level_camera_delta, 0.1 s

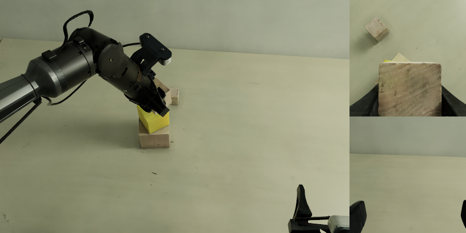R 286 503 160, 14 22 97, 99 -8 -13, 100. L -50 496 381, 32 90 29, 66 1 -75, 49. Camera 702, 0 83 55, 100 0 0

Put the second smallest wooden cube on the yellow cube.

R500500500 L495504502496500502458
